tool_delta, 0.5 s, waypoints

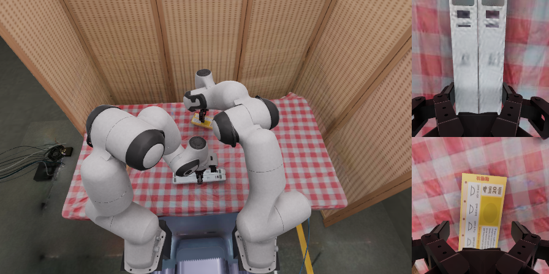R -11 1047 842, 1 100 1, -27 1 -96, 85. L -37 1091 476, 0 100 0, 7 0 -100, 58. Camera 1116, 0 84 55, 100 0 0

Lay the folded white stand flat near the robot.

R477494516499499508501 L504498506500500501527
